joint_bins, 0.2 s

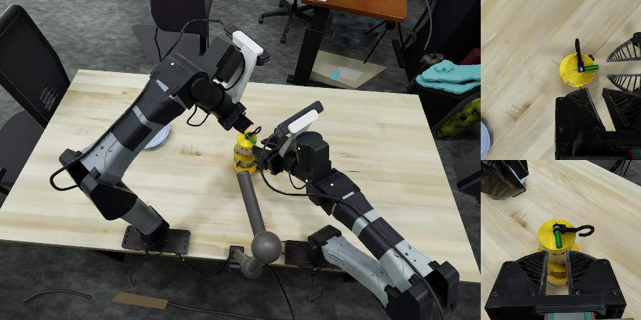R joints 33 47 34 -13 -9 -4, 255 -42 213, 65 63 -42, 69 -72 -1, 23. L joints -38 86 103 -76 5 9, 269 17 297, 35 -39 -85, -74 -67 0, 20. Camera -170 -8 846, 50 3 -87, 9 -100 2

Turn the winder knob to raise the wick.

112 116 134 106 109 119 66 130 119 120 128 132 131 57
